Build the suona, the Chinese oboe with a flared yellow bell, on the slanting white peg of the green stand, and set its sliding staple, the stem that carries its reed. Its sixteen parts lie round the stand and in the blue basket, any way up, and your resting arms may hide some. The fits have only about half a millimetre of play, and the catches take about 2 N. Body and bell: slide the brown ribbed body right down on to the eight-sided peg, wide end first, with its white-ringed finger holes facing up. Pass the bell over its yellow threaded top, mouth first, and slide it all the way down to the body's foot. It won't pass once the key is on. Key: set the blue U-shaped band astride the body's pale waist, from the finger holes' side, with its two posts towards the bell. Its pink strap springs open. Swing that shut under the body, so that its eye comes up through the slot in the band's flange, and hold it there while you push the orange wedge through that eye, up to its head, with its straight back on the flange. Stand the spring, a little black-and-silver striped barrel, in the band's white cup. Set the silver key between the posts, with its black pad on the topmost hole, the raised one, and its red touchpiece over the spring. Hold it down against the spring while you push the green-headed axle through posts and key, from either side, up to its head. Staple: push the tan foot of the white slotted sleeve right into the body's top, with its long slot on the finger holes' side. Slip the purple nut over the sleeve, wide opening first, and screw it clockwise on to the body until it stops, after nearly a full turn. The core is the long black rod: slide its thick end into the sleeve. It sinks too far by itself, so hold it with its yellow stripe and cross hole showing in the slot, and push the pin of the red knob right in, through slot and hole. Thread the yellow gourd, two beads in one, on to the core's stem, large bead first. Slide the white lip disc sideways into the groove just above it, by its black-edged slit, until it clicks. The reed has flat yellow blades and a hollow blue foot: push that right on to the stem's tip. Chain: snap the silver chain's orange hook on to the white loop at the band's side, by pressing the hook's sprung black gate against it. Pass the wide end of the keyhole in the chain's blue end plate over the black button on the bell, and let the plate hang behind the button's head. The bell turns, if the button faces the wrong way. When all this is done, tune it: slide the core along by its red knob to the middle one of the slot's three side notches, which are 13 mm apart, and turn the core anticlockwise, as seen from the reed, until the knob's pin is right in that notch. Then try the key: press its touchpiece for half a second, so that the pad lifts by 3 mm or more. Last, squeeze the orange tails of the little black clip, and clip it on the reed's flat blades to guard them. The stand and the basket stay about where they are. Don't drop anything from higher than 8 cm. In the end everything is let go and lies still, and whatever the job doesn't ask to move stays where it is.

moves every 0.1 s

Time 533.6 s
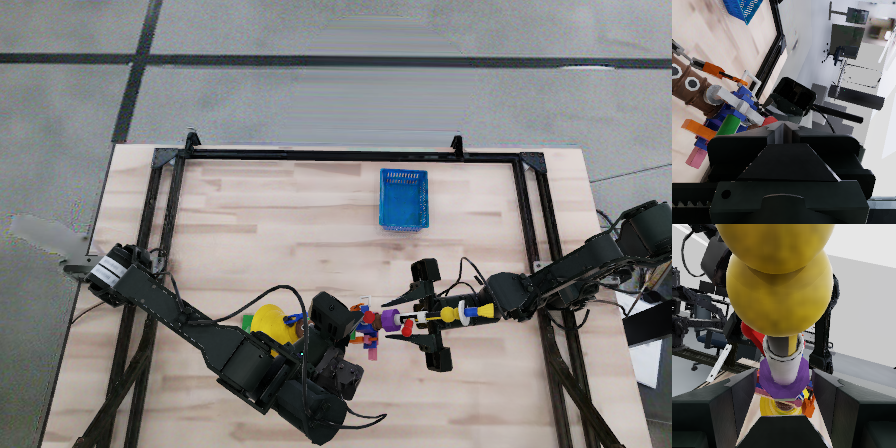C566 R521698293403484482486475596046 L511691296569538562516409538000

L497494500
L498495500
L499497501
L500497501
L500497500
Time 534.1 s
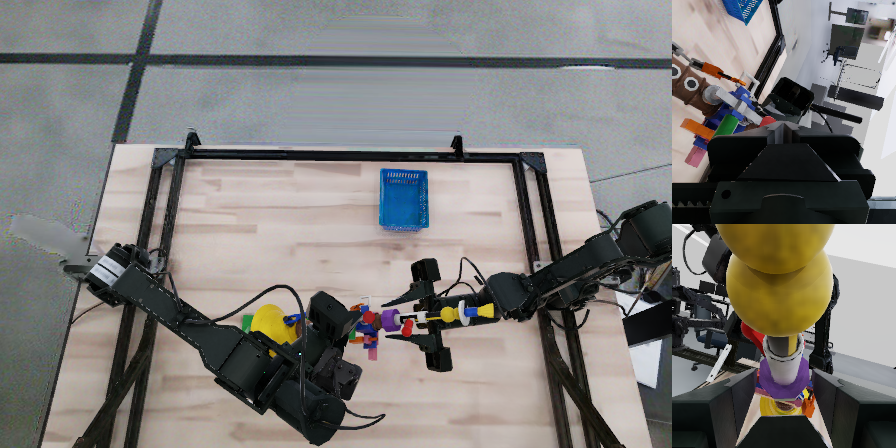C566 R521698293403484482486475596046 L510691296569538562515409538000

L499497500
L499497501
L500498500
L500497500
L499497500
L499498501
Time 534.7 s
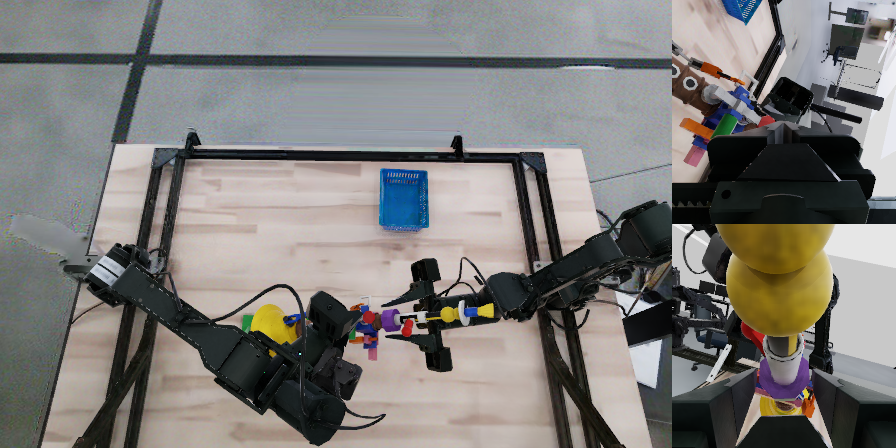C566 R521698293403484482486475596046 L510691296569538562515409538000

L499497500
L500497500
L500497500
L499497500
L499497500
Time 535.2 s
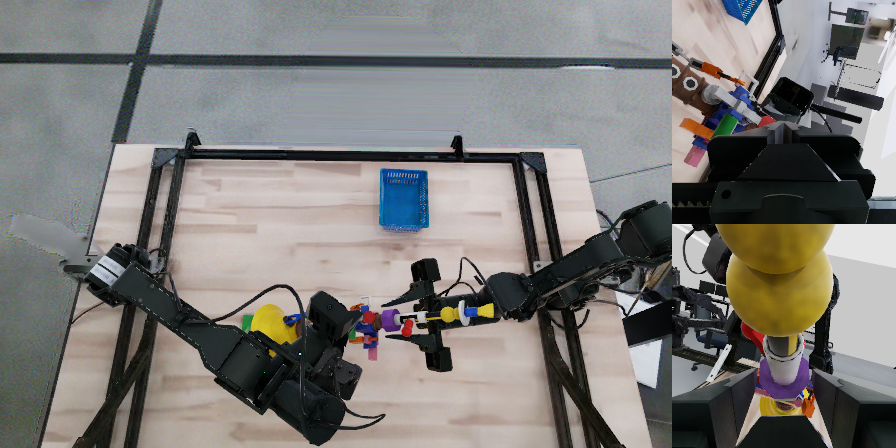C566 R521698293403484482486475596046 L510691296569538562515409538000

R506501501 L495498502497501498500
R512502502 L490500505494501497500
R514503503 L487501506492502496500
R514502503 L487501506492502496500
R514502504 L487501506492501495500
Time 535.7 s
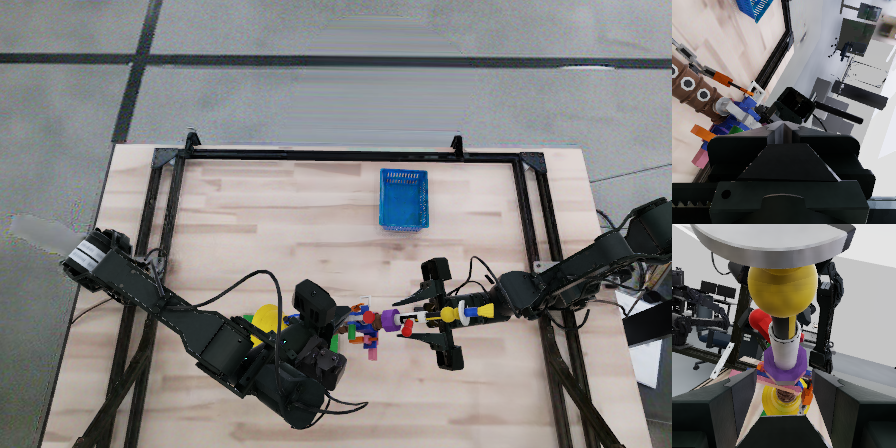C566 R527699294403484481486475596046 L505692298572541557513413547000

R514503503501500500500 L487501505492501495500
R513505503505499500500 L487501506493501496500
R511507503508497500500 L487501506493501496500
R509510503513494499500 L487500506492501495500
R507512503517493499500 L487501506492502495500
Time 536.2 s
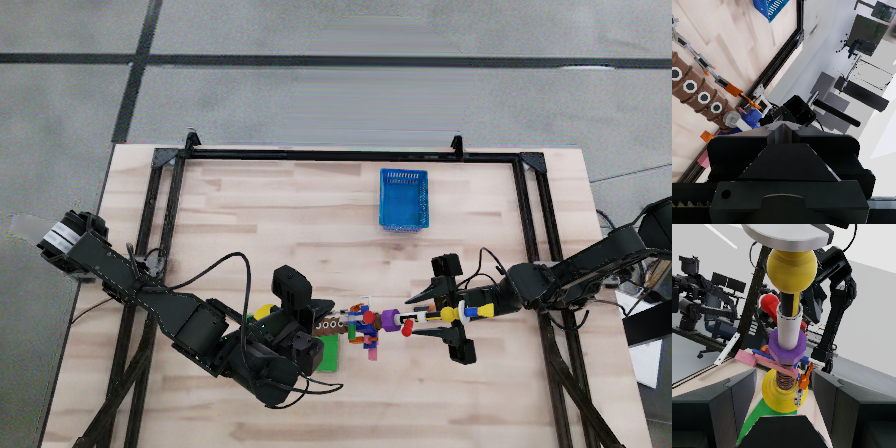C566 R532703295404487474480463591046 L499693300575543550508419557000

R506513504519492499500 L488501506492502496500
R507512504518492500500 L488501506492501496500
R507513503518492500500 L487501505492501496500
R507513503518492500500 L487501505492502495500
R506512504518493500500 L487501505493502495500
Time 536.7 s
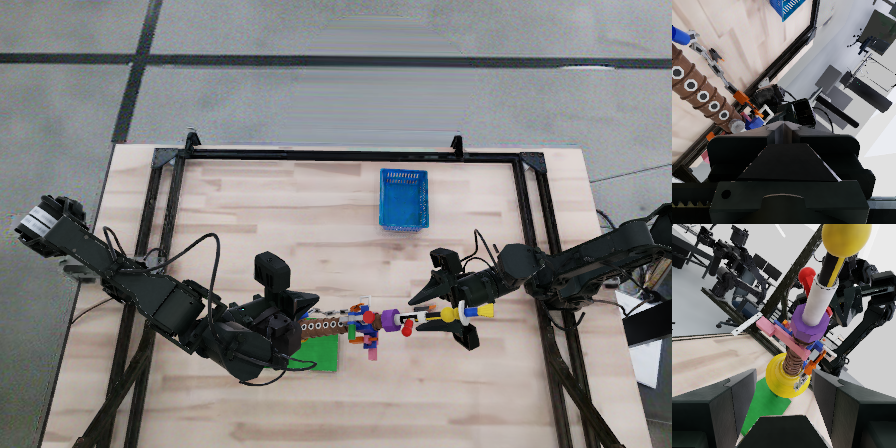C566 R536709297409499458468437571046 L493695303579544542505426568000

R507513503518492499500 L487500506493501496500
R507513503518492499488 L487500506492501496500
R507512503519492500488 L487501506492501496500
R507512503518492500493 L487501506492501495500
R506512504518492500500 L487501505492502495500
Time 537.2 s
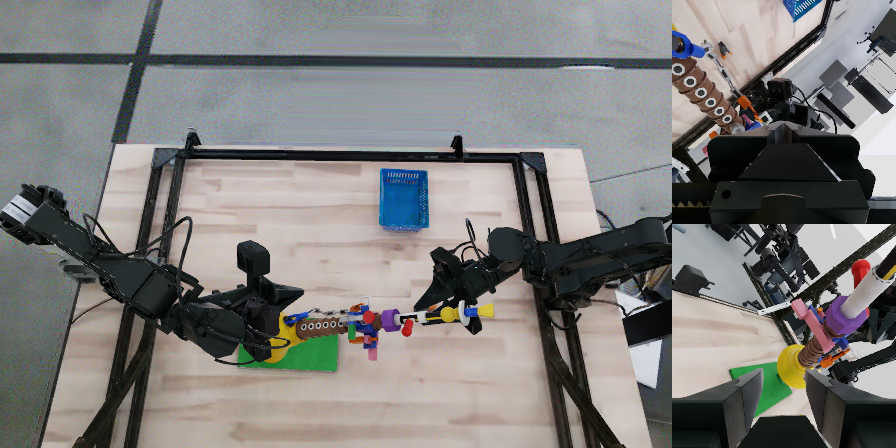C566 R539716299416515448459420543035 L486696306583544535502436576000

R506512504518492500500 L487501506492502496500
R506512504518492500500 L487501506493502496500
R507513504518492499500 L487501506493501496500
R506512504518493500500 L487501506492501496500
R506513504518493500500 L487500506492501495500
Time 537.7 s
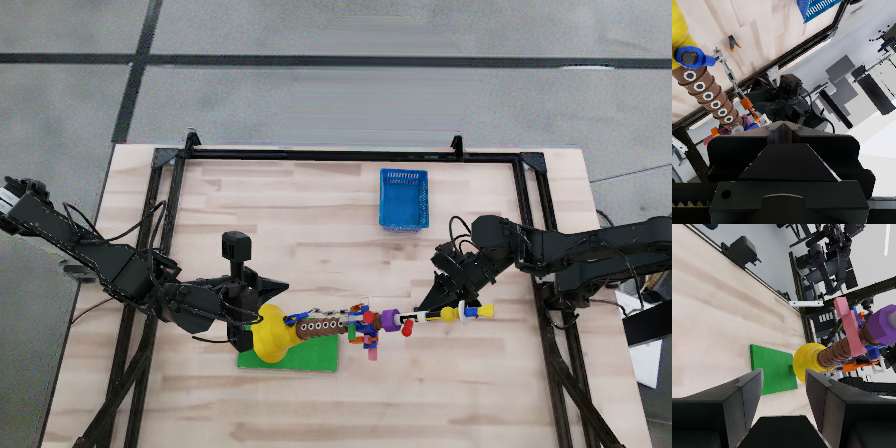C566 R542722301423531444454412514035 L480697308586543528501445583000

R506513504518492500500 L487501506492501495500
R507512504518492500500 L487500506492501495500
R507512505518492499500 L487500505492502496500
R506512505518492499500 L487500506493501496500
R506512505518492500500 L487500506493501496500
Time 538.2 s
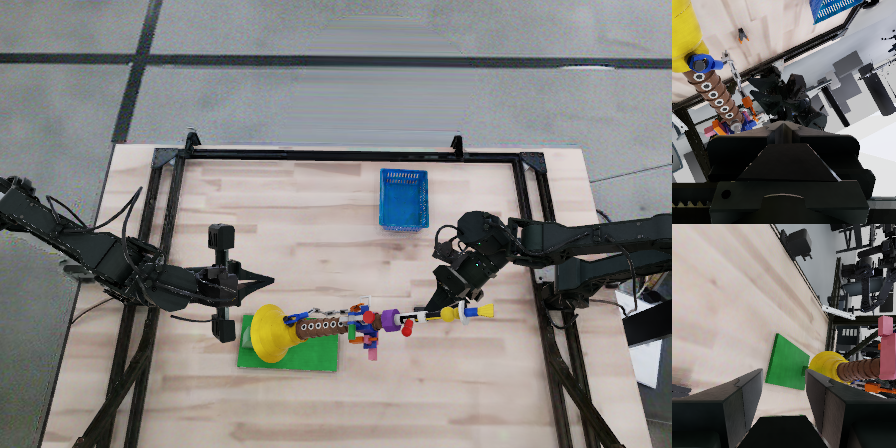C566 R546729303433551446454414477035 L473698311589540520499457590000

R506513505519492500500 L487501506492501495500
R506513505519493500500 L487501506492502495500
R506513505518493500500 L488503505493502496500
R506513505518493499500 L488503506493501497500
R506512505518492499500 L488502505493501497500
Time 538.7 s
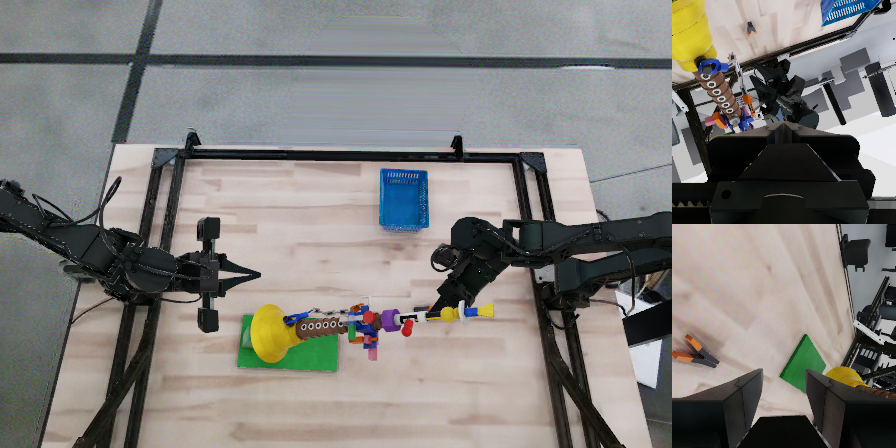C566 R550736306440567456459427445035 L467700314592537513499469595000

R506512505518492500500 L488502505492501496500
R506512505518492500500 L488502506492501496500
R506513505518492500500 L487502506492502496500
R506513505518493500500 L486500506493502496500
R506512505517493499500 L487500505493501496500
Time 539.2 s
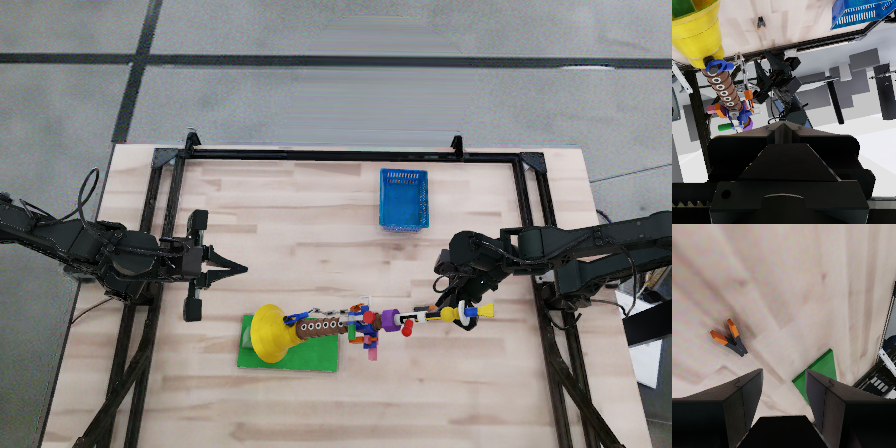C566 R553742308446579470469448420035 L461701316594533506501482598000

R504508503511496499500 L492500504495500497500
R503506503510496500500 L493500504496500497500
R504508503511495500500 L491499504495501497500
R504509504512495500500 L491499504495501497500
R504508504511496499500 L492500503495501497500
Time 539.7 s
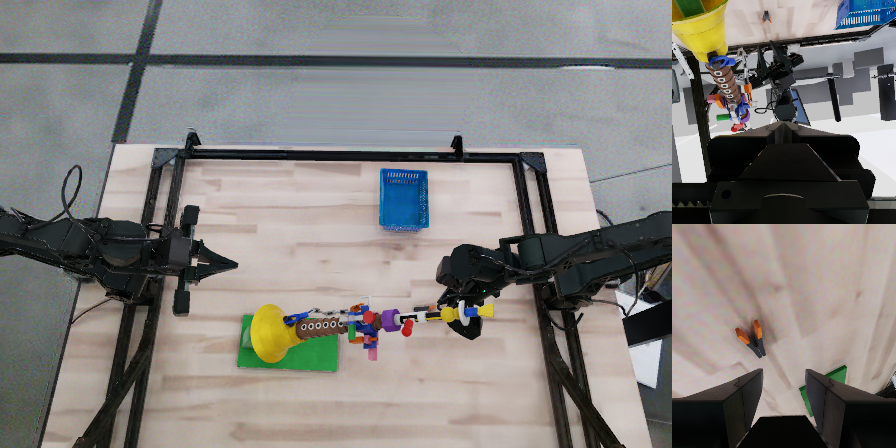C566 R555746310449583480475463410035 L458701318595530502501489599000

R504507503510496499500 L493500503496501497500
R503506503509496500500 L493500503496501498500
R503506503508496500500 L493499503497501498500
R503506503508497500500 L494499502497500498500
R502505502507497500500 L495499502497500498500
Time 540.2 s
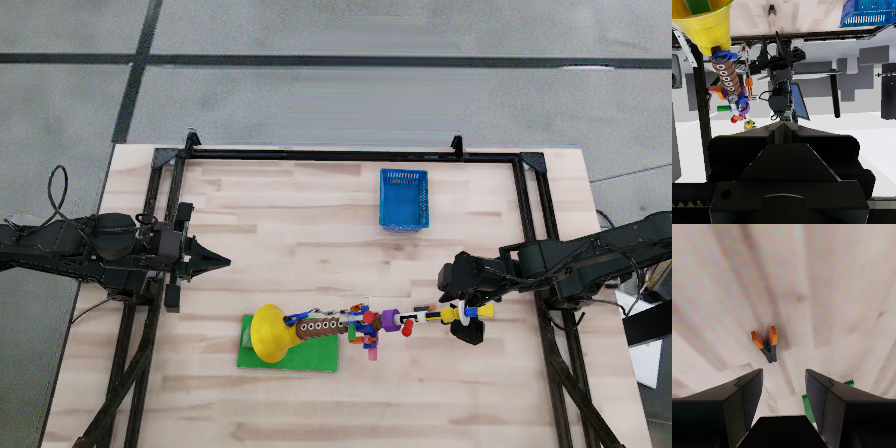C566 R557749312450586489482477404035 L454701319597526499502496600000

R502505502507498500500 L495498502497501498500
R502504502506498500500 L495499503498500498500
R502504502506498500500 L495499501498500498500
R502504502505498499500 L496499502498500498500
R502503501504498499500 L497498502
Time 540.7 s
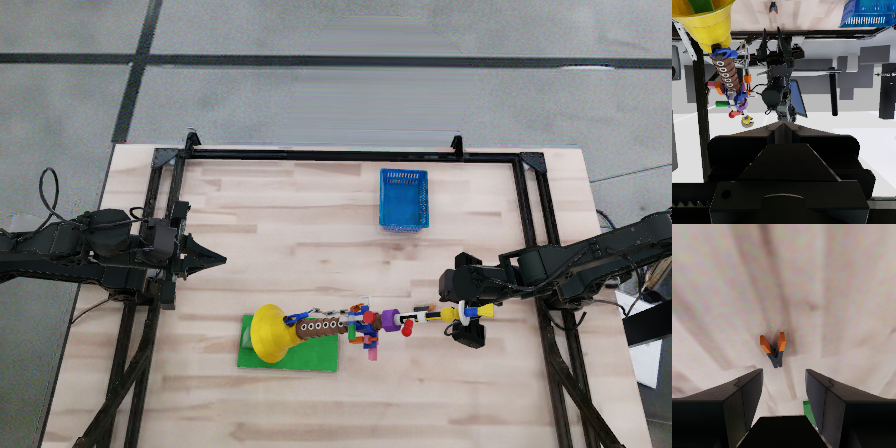C566 R558751313451587496486488402035 L452702320597524498502500600000

R501502502504498500500 L498498501
R501503502504498500500 L499498500
R502504502505498500500
R502504502505498500500 L499498500
R502504502506498500500 L499497500
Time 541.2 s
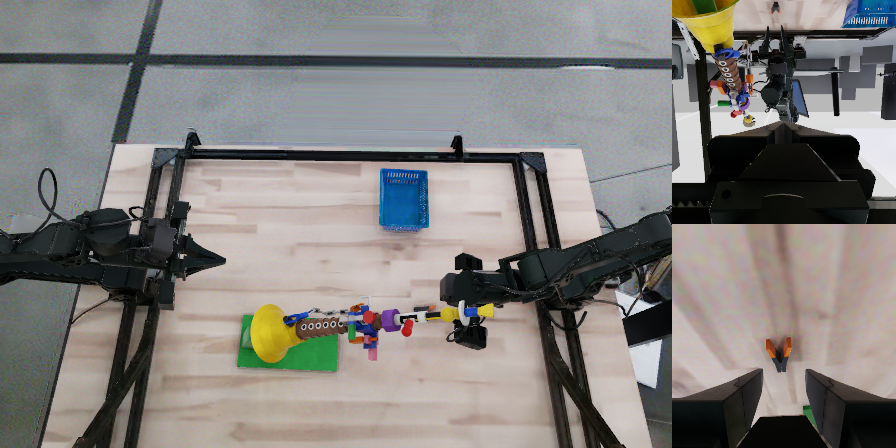C566 R558752313451587501489496401035 L452702320597523497503500600000

R502504501506498500500 L499497501
R502504502505498500500 L500497501
R502503501503499500500 L500497500
hold
hold
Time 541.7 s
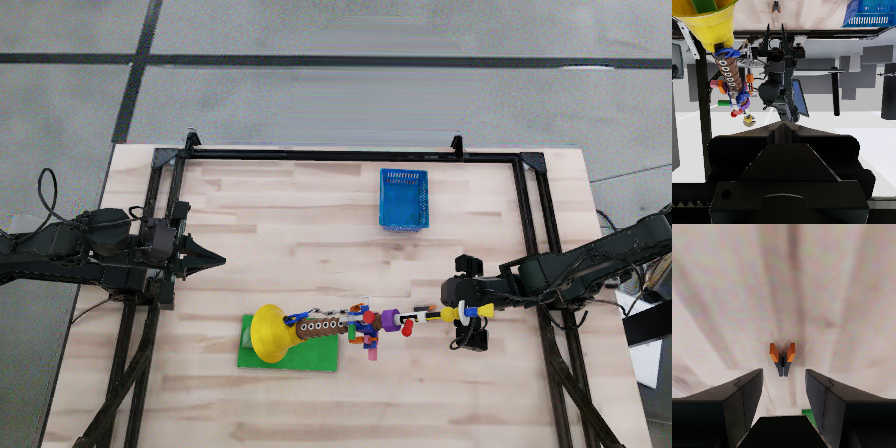C566 R559753314451587505492502400035 L452702320597523497503500600000

L499498501
L499498501
hold
hold
hold
R495507501
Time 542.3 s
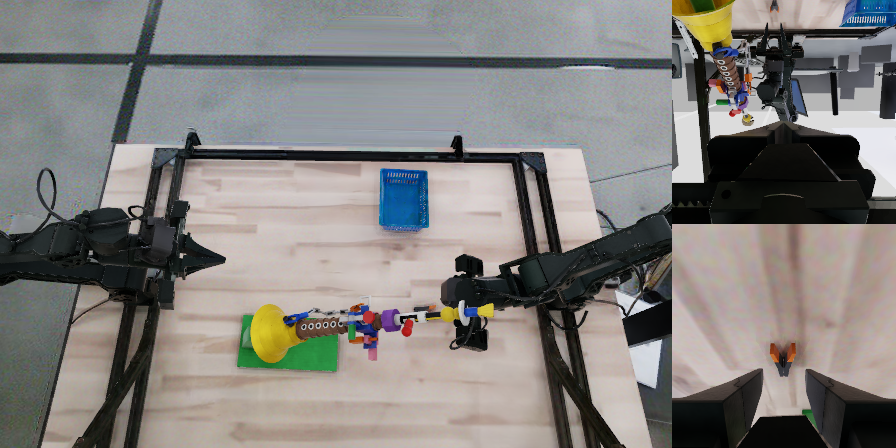C566 R559754314451587506492502400035 L452701321597523498502500600000

R492512501500499499500
R493511501
R495508500
R495508500
R497506500
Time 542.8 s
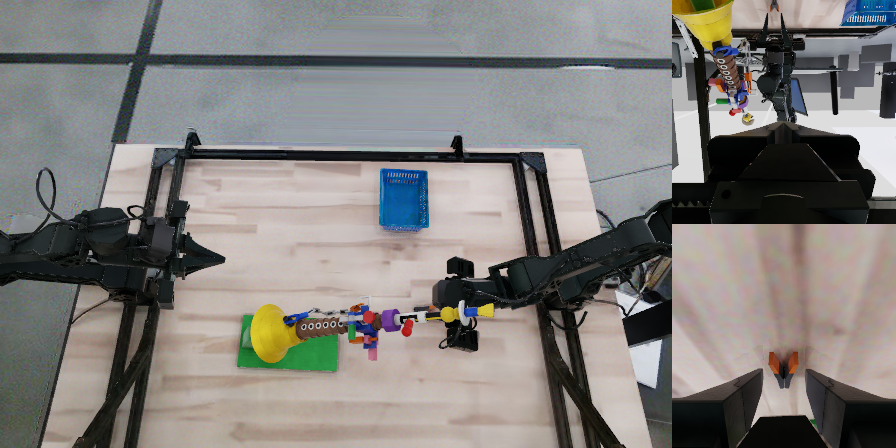C566 R556759314452587505492502400035 L452701321597523498502500600000

R497505500
R498506500
R497505500
R498503500
R499503500
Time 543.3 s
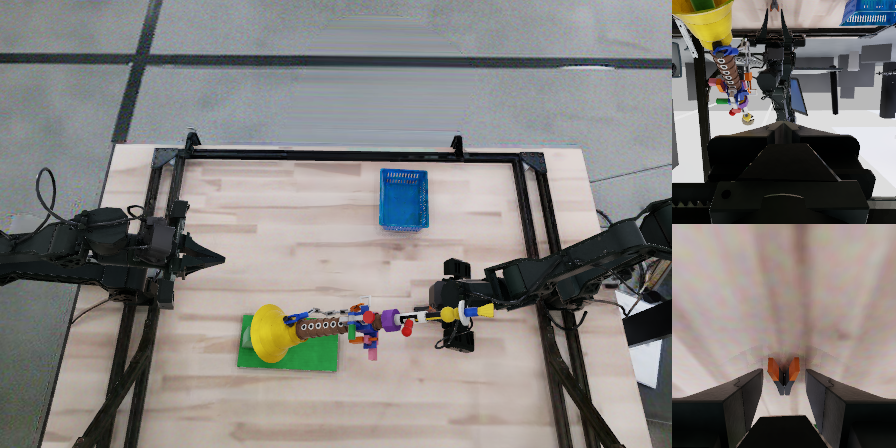C566 R555761314452587505492502400035 L452701321597523498502500600000

R498504500
R497504500
R498504500
R499503500
hold
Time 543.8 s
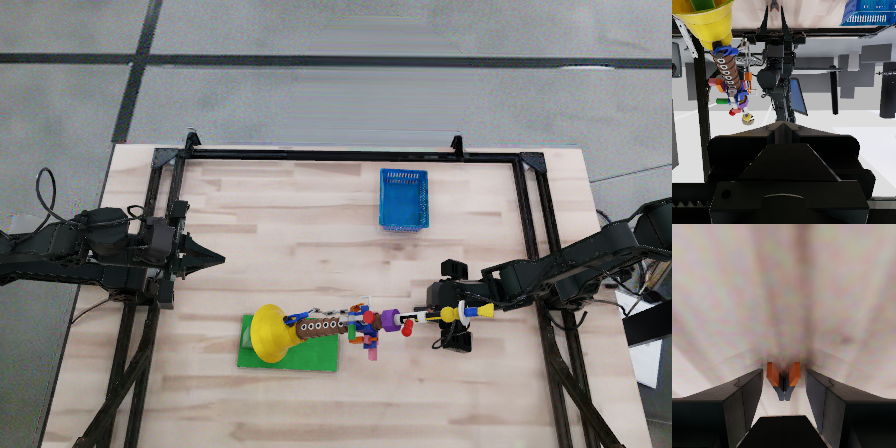C566 R554763314452587505492502400035 L452701321597523498502500600000

hold
hold
R500500500500499500494
R500499500500500501494
R500500500499500501489
R500500500500500500489
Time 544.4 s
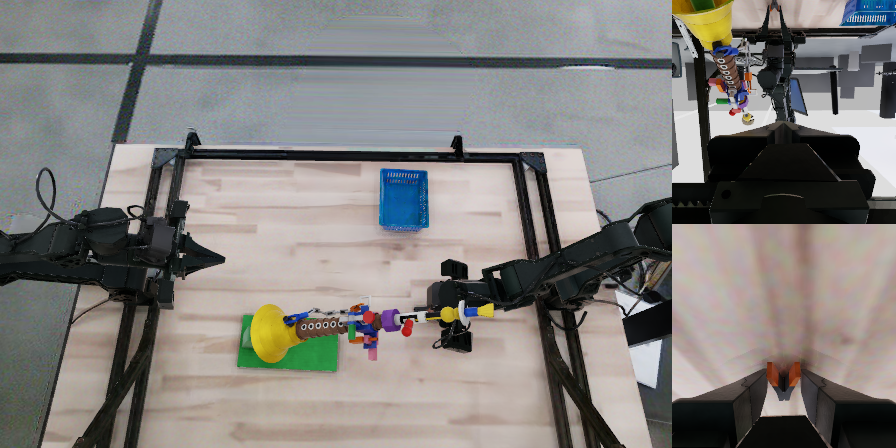C566 R554763314451587505493501400024 L452701321597523498502500600000

R500500501500500500489
R500500500500500500489
R500500500500500500490
R500500500500500500491
R500500500500500500493
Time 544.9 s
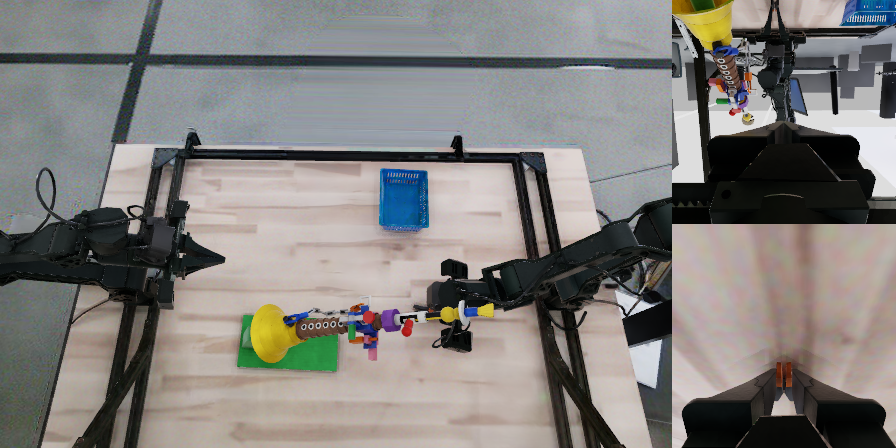C566 R554763315451587505493501400012 L452701321597523498502500600000

R500500499500500500493
R500500500500500500495
R500499500500500500495
R500500500500500500504
hold
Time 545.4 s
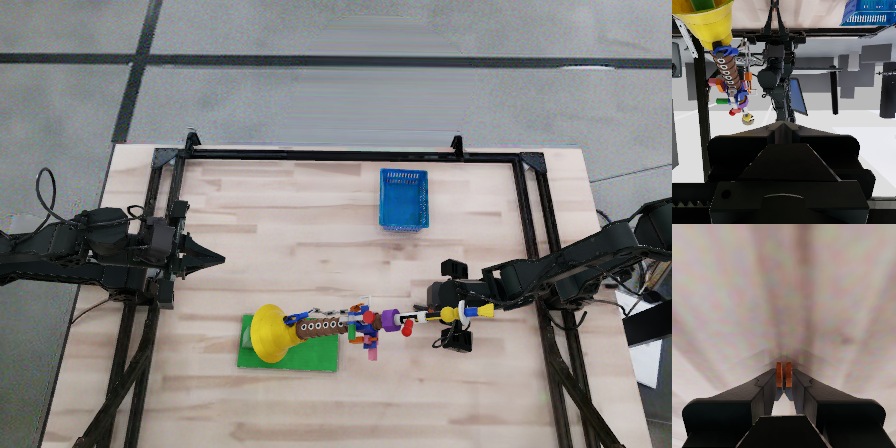C566 R554762314451587505493501400012 L452701321597523498502500600000

hold
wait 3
R500488500
R500477500
R499475494495500501500
R499480489491499502500
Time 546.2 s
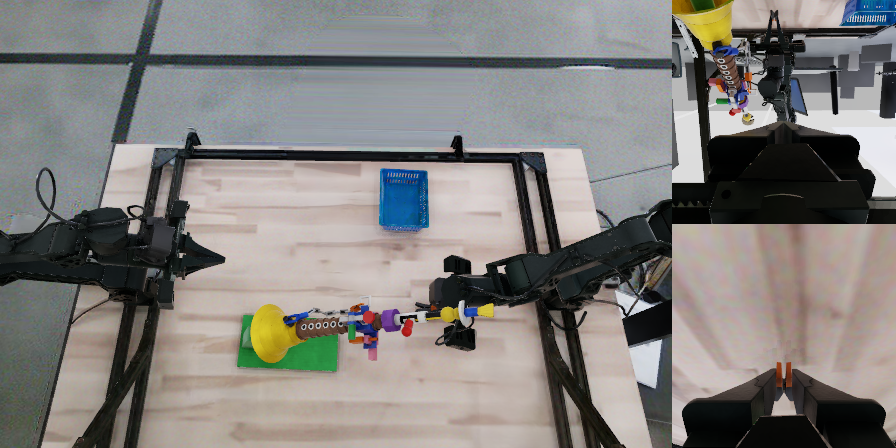C566 R554756314451587504493500400012 L452701321597523498502500600000

R499480483486499503500
R500476479484499503500
R502473478482499502500
R503471478481499502500
R505469478481499502500
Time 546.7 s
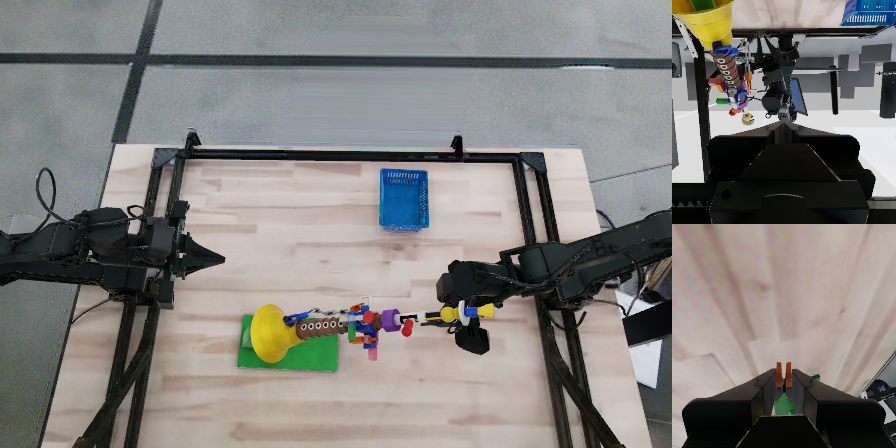C566 R554743303447582476494469405012 L452701321597523498502500600000

R507468478481498502500
R509467480481498501500
R512467481481498500500
R515466482481498500500
R517466483481498499500
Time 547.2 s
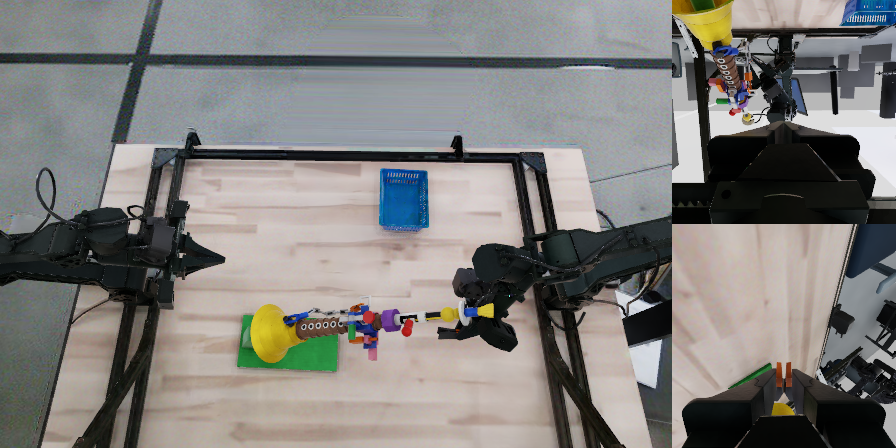C566 R560727293448569450497440420012 L452701321597523498502500600000

R519465485481497498500
R521466486481497497500
R523467487482497496500
R524468487482497495500
R523467489482498494500
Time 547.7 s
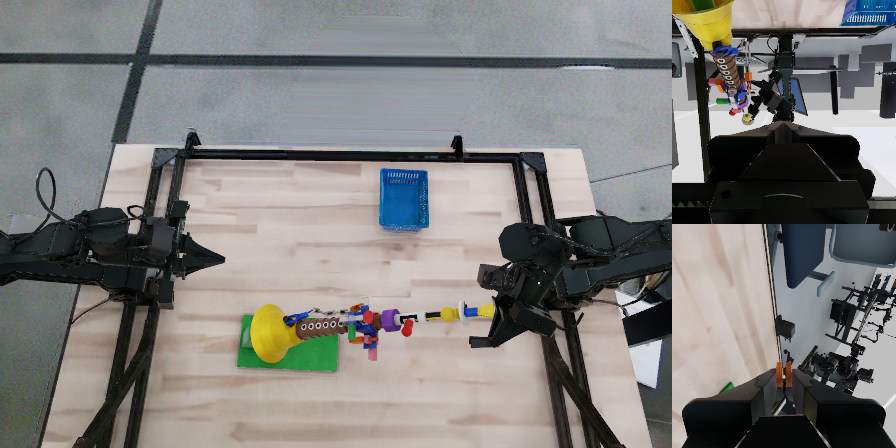C566 R570710286454552428495418444012 L452701321597523498502500600000

R521466492482499493500
R518466495483501492500
R515466497483502492500
R510468499484504491500
R506468501484504491500
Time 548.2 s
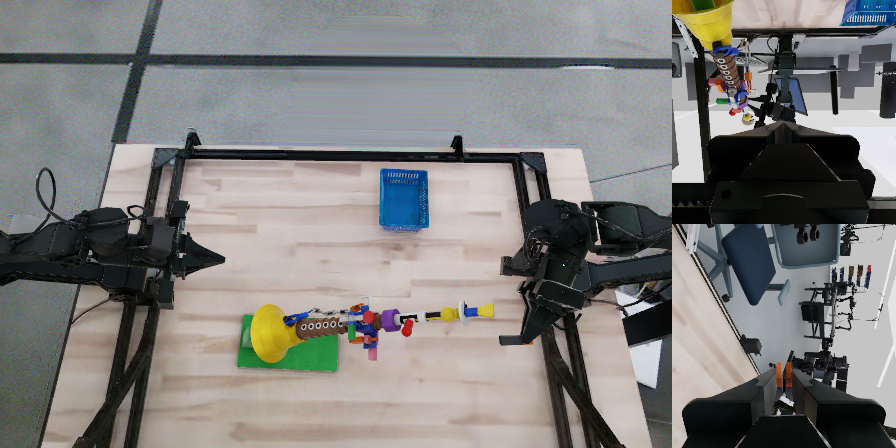C566 R577693284457535417480406471012 L452701321597523498502500600000

R502469503485505490500
R499471504486506489500
R495473506487507489500
R492473508487507488500
R492473509487507488500
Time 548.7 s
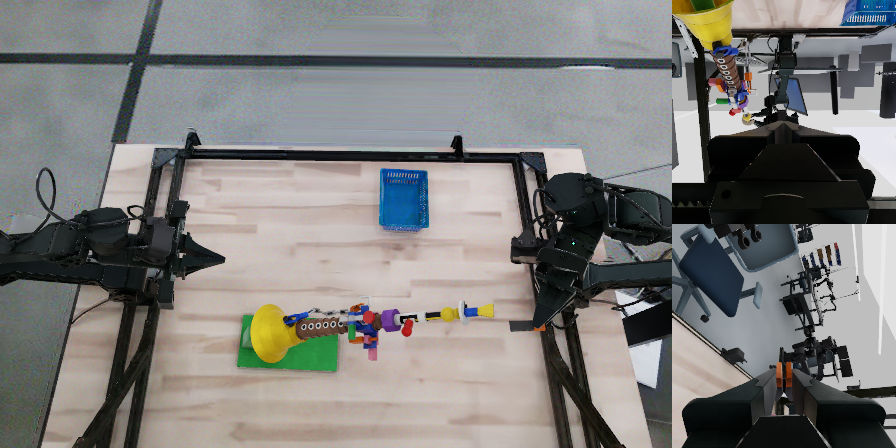C566 R576678286452523415462408496012 L452701321597523498502500600000

R492474509487506488500
R494477508488505489500
R495479508490505491500
R496484507492504493500
R496487505493503494500
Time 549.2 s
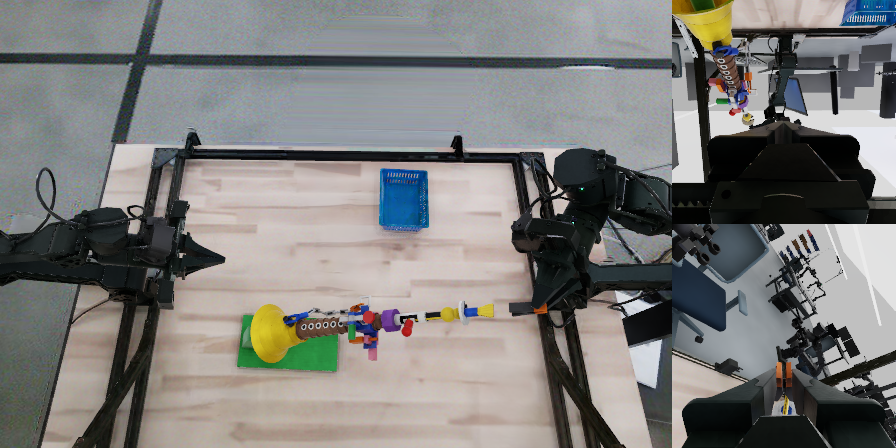C566 R573667290448516416448416517012 L452701321597523498502500600000

R495494503496501497500
R494500501
R495503501
R495503500
R495503500
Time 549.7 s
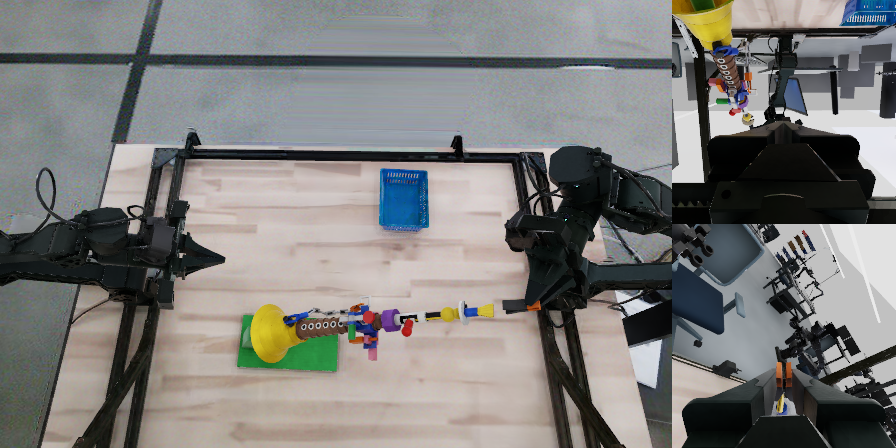C566 R571667290448515416447417519012 L452701321597523498502500600000

R496502500
R496503501
R496503500
R498501500
hold
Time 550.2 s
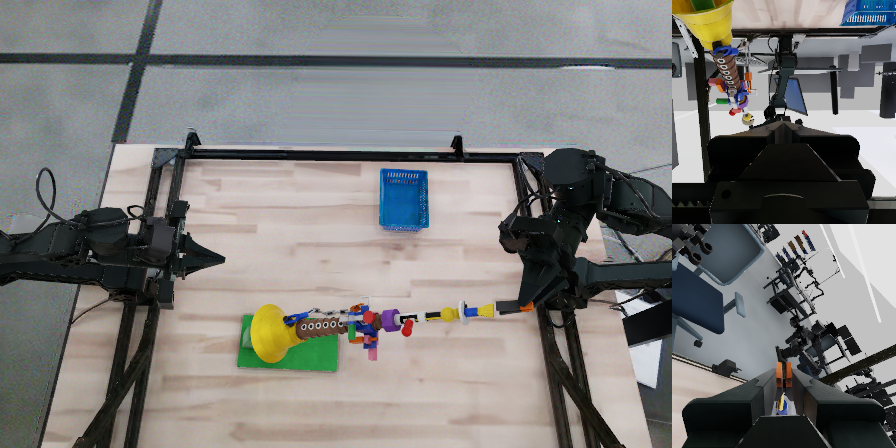C566 R569668291448515416446418519012 L452701321597523498502500600000

hold
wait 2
R500500500500501499500
R500501500
hold
R499501499499501500500
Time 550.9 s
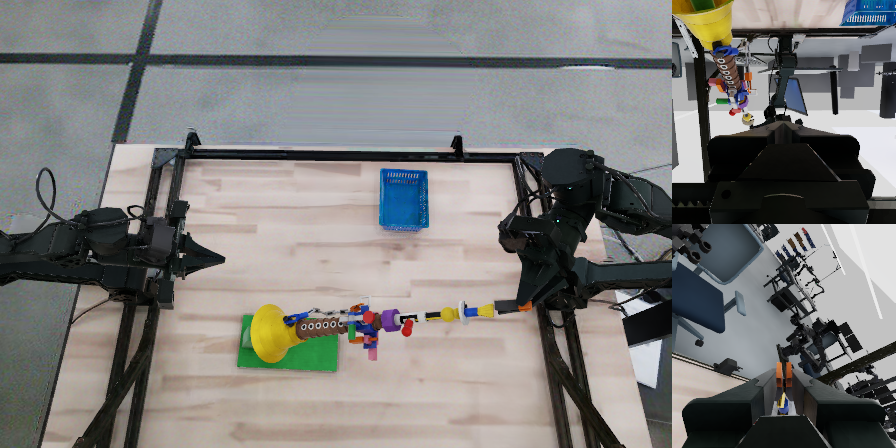C566 R568669291447515416445419520012 L452701321597523498502500600000

hold
hold
R501500499499501500500
hold
hold
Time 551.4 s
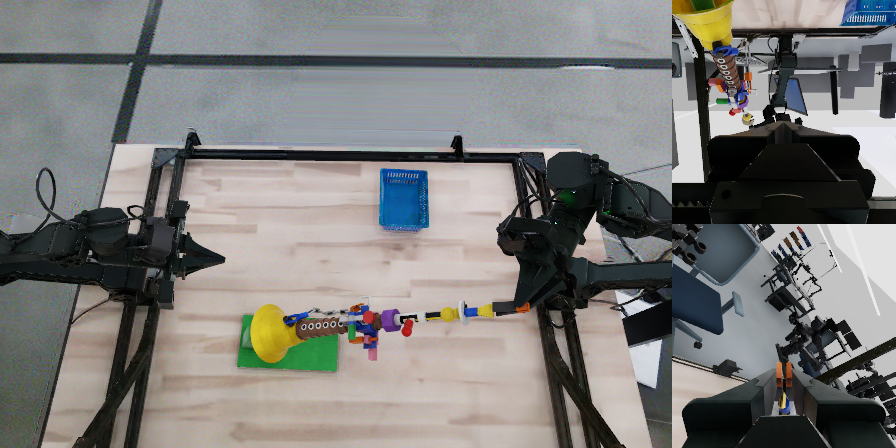C566 R568669290446514417445420522012 L452701321597523498502500600000

R500501500
R500500500499501500500
R499500500
R498501500
R498502500
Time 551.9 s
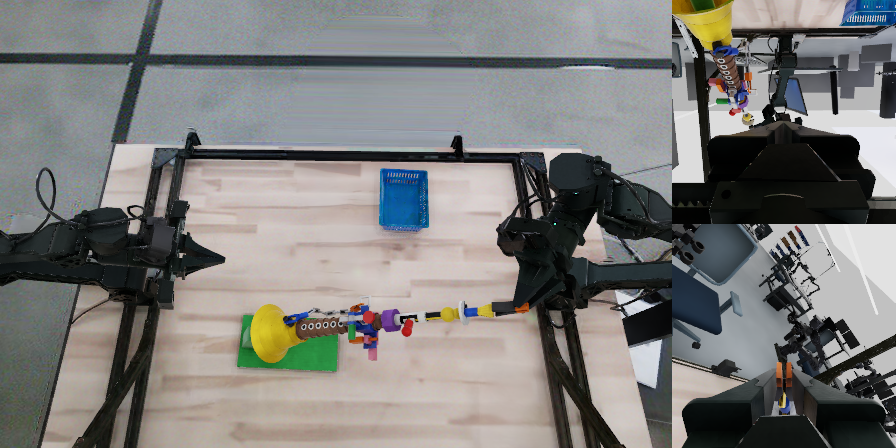C566 R568669290445513417445420523012 L452701321597523498502500600000

R497502500
R497502500
R497502500
R497503500
R498502500
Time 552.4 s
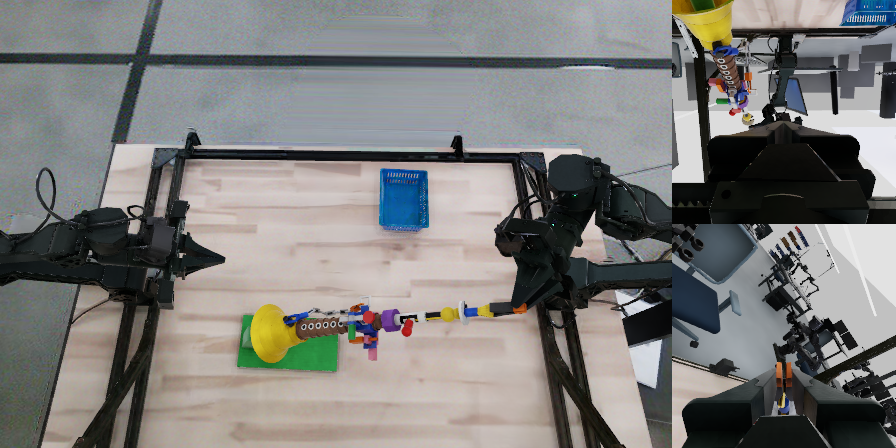C566 R567670290445513417446419523012 L452701321597523498502500600000

hold
hold
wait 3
R499501500
R499502500
R499502500
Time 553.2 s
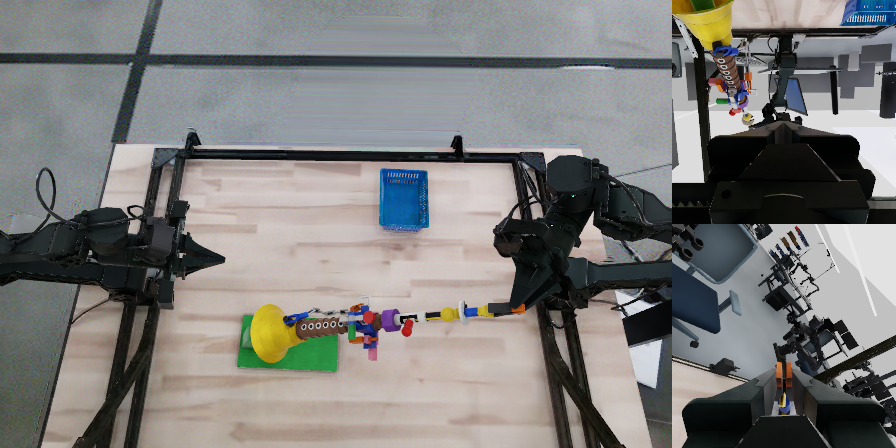C566 R567670290445513417446419523012 L452701321597523498502500600000

R498501500500501501500
R498501499
hold
hold
hold
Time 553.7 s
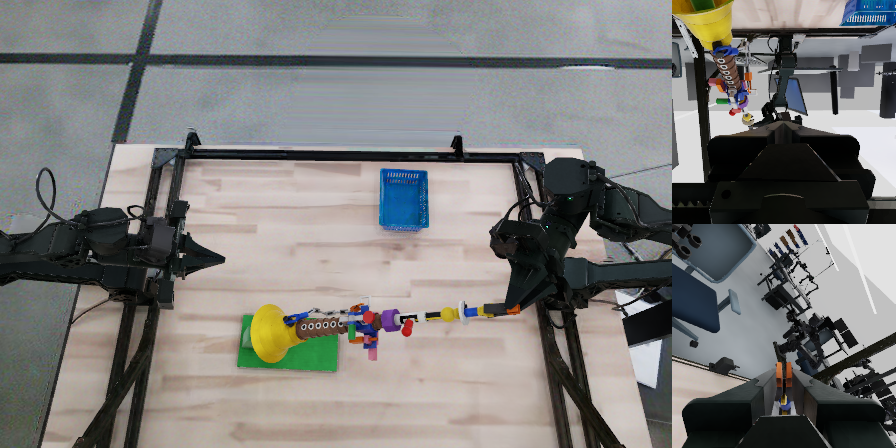C566 R565671290445513418445420524012 L452701321597523498502500600000

hold
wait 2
R500501501500500500514
R501500500
hold
R500500500500500500492
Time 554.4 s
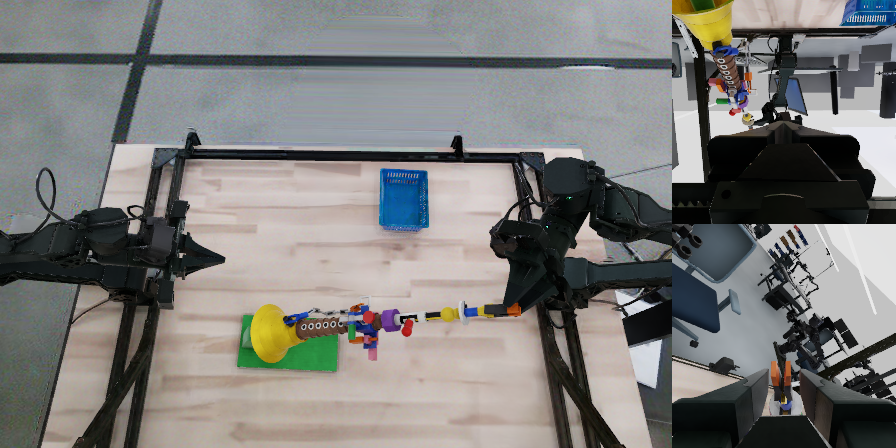C566 R565672290445513418446420524023 L452701321597523498502500600000

R500500500500500500490
R500500500500500500494
hold
hold
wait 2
R500500500500500500514
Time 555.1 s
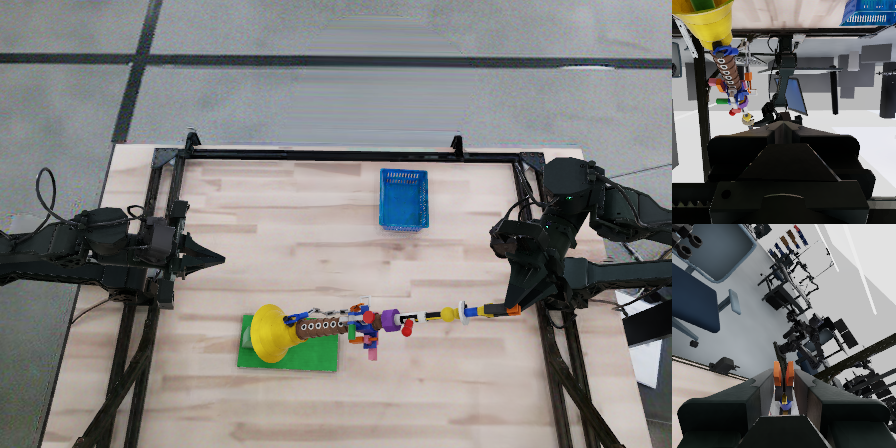C566 R565672290445513418446420524018 L452701321597523498502500600000

R500500500500500500514
R500500500500500500509
hold
hold
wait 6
R504499507
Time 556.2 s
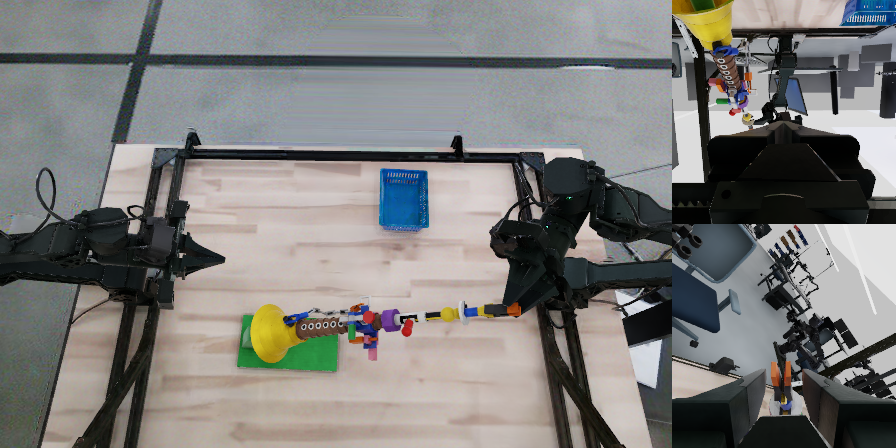C566 R566671291445513418446419524030 L452701321597523498502500600000

R509498513
R511497516
R511497515
R508498514
R507500511502501501500
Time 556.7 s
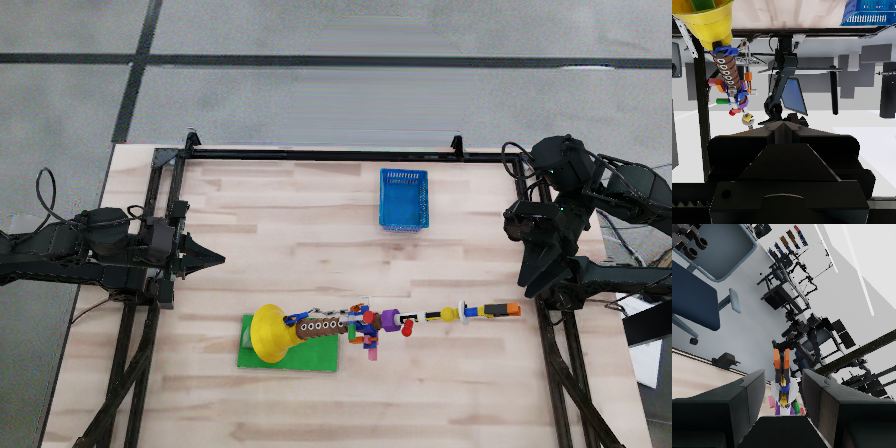C566 R571670298444513418447418523030 L452701321597523498502500600000

R503503508507501504500
R500506506510501505500
R498508506513501507500
R497509507515502507500
R497510507517502508500
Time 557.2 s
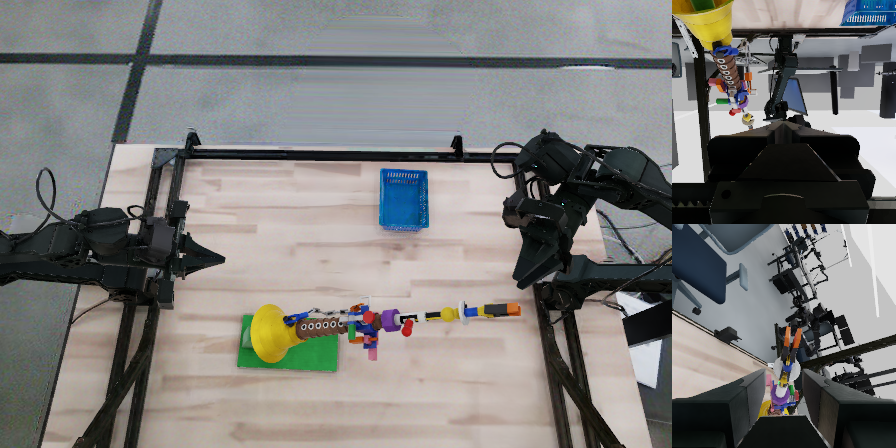C566 R570674301442522422454412509030 L452701321597523498502500600000

R498510507518502508500
R498510507518502509500
R498510507518502509500
R497511507517502508500
R497510507518502508500
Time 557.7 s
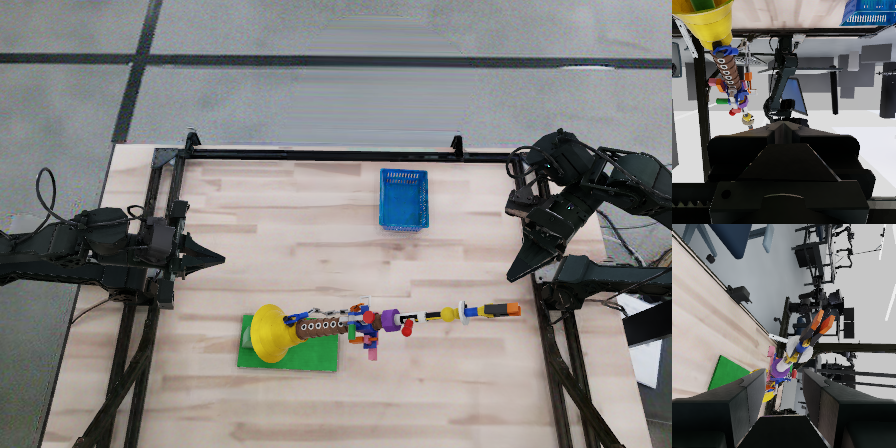C566 R569679304435536432467407483030 L452701321597523498502500600000

R498510507518502508500
R498510507518502508500
R497511508517502508500
R497510508517502509500
R498510507518501509500
